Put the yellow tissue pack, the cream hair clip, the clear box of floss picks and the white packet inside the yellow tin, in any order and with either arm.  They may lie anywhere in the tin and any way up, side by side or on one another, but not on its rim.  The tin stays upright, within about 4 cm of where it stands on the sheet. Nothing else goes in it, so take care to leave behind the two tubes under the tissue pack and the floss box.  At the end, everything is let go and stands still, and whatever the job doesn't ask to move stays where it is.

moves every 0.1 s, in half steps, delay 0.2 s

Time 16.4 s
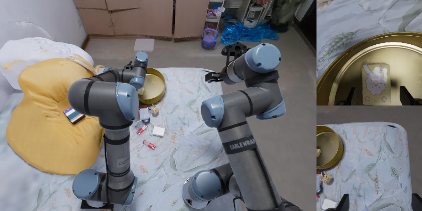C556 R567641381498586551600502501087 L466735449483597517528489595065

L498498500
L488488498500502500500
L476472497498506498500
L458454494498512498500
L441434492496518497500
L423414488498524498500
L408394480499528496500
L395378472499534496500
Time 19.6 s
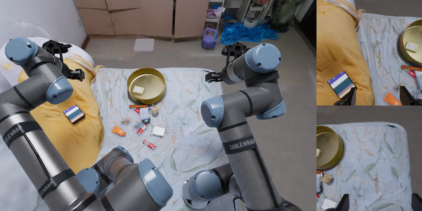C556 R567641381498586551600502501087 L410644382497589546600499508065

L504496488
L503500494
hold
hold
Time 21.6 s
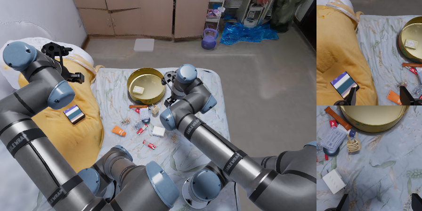C556 R520700389496597525571485569087 L410644380497588548600501505065

R420670415481434475500
R433674400481430473500
R451644411485442478500
R468606433488456482500
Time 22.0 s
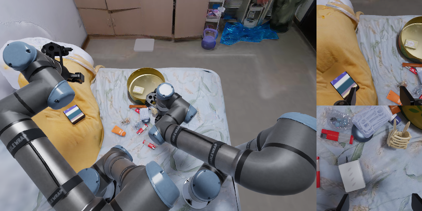C556 R507727377503599515540485591087 L410644380497588548600501505065

R482568455493472489500
R491538475497484494500
R496518487498492498500
R499508494
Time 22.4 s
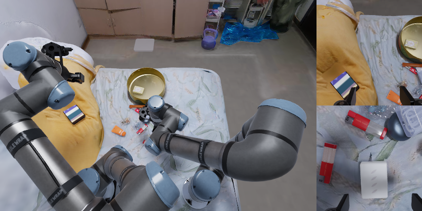C556 R504737371506599512526487596087 L410644380497588548600501505065

R498504498
hold
hold
R500514500500500500482
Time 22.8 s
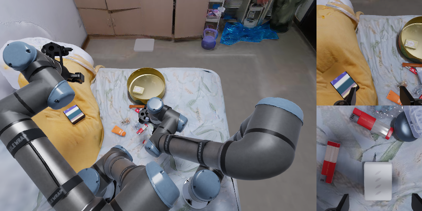C556 R504737370506599512524487596087 L410644380497588548600501505065

R500524502502500500482
R499536504502500502482
R499542506
R499536506
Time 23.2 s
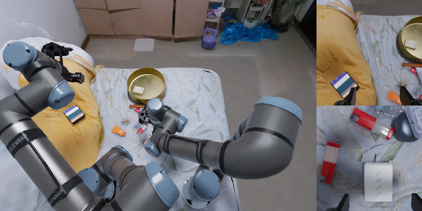C556 R503739370506599512524487596072 L410644380497588548600501505065

R501538506
R501540506
R503544506
R503544506
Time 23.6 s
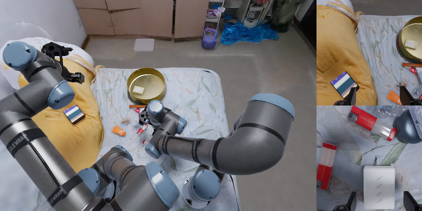C556 R503745371505599513524486596069 L410644380497588548600501505065

R503540504
R503534504
R504526503
R502520502
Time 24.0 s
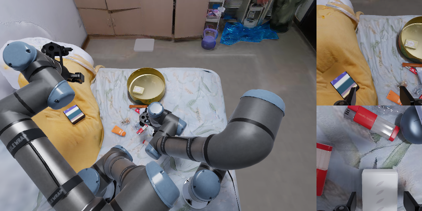C556 R503749372505599513524486596069 L410644380497588548600501505065

R502514502502500500460
R502510502502500500460
R502506502502500500460
R502504500
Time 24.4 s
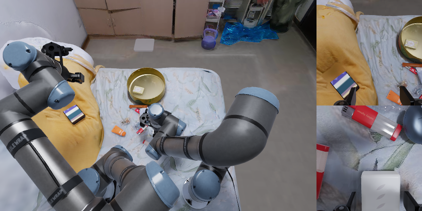C556 R504751372505599513524486596061 L410644380497588548600501505065

R500502500500500500460
R500502500500500500460
R500490498500500500460
R499478496500500500460
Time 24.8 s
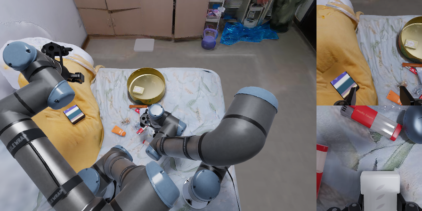C556 R504752372505599513524486596046 L410644380497588548600501505065

R499466496
R497456496
R497452494
R497450494
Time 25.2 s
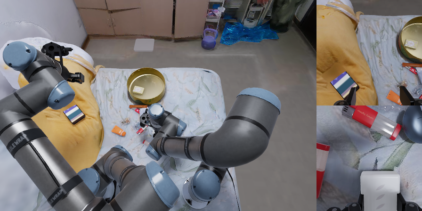C556 R504749372505599513524486596046 L410644380497588548600501505065

R497448494
R497448494
R497458496
R497458496
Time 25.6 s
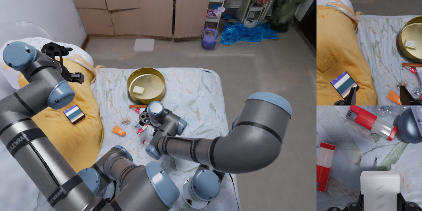C556 R503743371505599513524486596046 L410644380497588548600501505065

R497458496
R497454494
R497452494
R499450494
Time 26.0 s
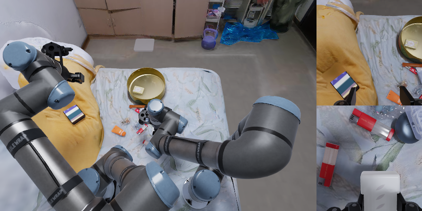C556 R503738370505599513524486596046 L410644380497588548600501505065

R499462496
R498474498
R498484498
R500492500
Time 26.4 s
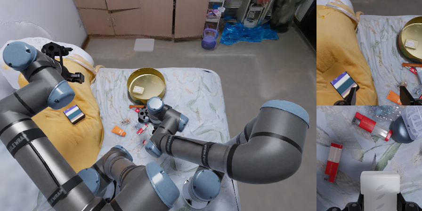C556 R503733369505599513524486596046 L410643380497588548600501505065

R500496500
hold
hold
hold
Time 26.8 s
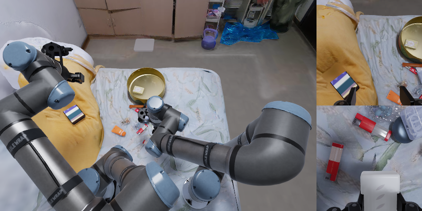C556 R503732369505599513524486596046 L410643380497588548600501505065

R495496505
R483488522500504500490
R463478548500506502490
R443468579498510502490
R424460615498514502490
R407456651498516502490
R399458684497520504490
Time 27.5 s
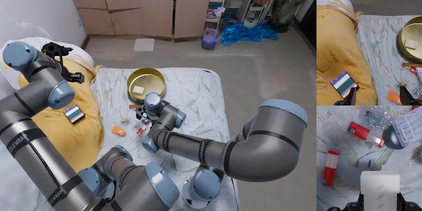C556 R498729376505599513527486595046 L410643380497588548600501505065

R397464714497522504490
R404474739497524504490
R430486691497518504490
R441498704497520504490
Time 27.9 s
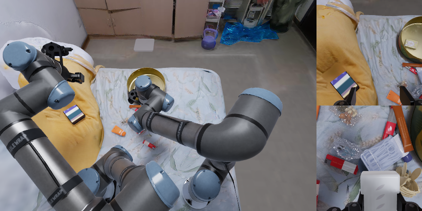C556 R485724398505599512535487593046 L410643380497588548600501505065

R454510714499520504490
R465520733499522504490
R478532745499522504490
R492542741499522504490
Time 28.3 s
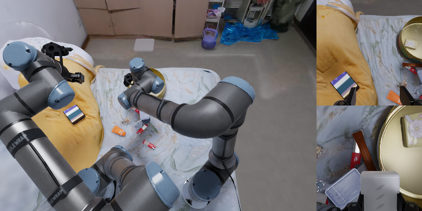C556 R477724427504599511544489589046 L410643380497588548600501505065

R507550723499520504490
R517552694497518504490
R521548658498516502490
R521538616498512502490
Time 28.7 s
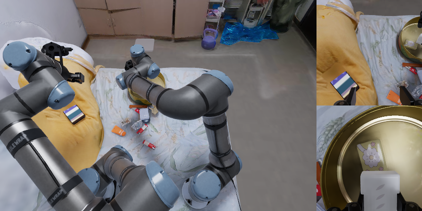C556 R477728452503599510551489585046 L410643380497588548600501505065

R517528573500508502490
R511518542
R505512521
R503508510
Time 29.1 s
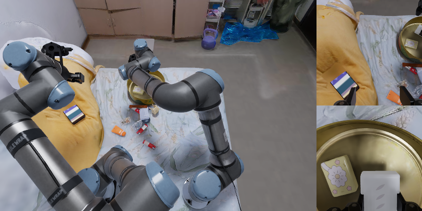C556 R479732465503599510555490583046 L410643380497588548600501505065

R501504506
R502504502
hold
hold
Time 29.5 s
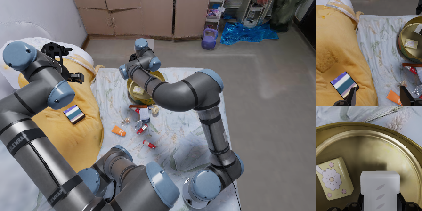C556 R479732466503599510556490583046 L410643380497588548600501505065

R500514502
R502526502
R502538502
R502546502
R502538502
R502540502
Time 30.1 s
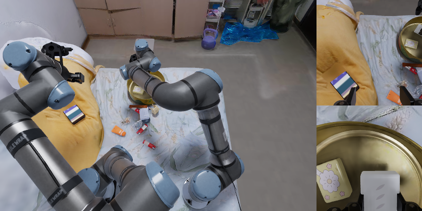C556 R479735466502599510556490583046 L410643380497588548600501505065

R502542502
R502540502
R502536502
R502532502
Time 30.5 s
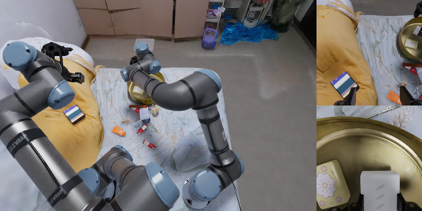C556 R479740467502599510556490583046 L410643380497588548600501505065

R502526502
R502520500
R500516500498500498519
R500512498498500498519
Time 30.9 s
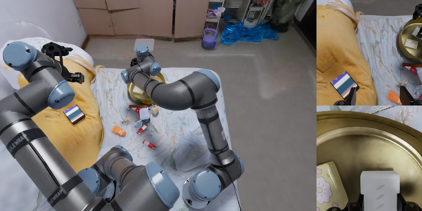C556 R480743467502599510556490583046 L410643380497588548600501505065

R500508498498500500519
R500504500500500500519
R500490498500500500513
R498478498
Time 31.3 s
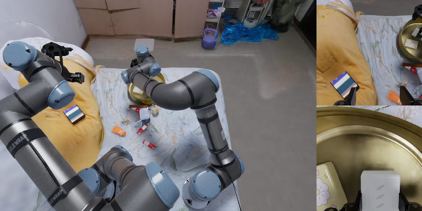C556 R480745467503599510556490583065 L410643380497588548600501505065

R499466496
R499456496
R497448496
R497448494
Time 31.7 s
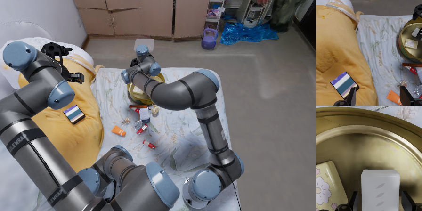C556 R480742467503600509556491583064 L410643380497588548600501505065

R497446494
R497446494
R497456496
R498468498
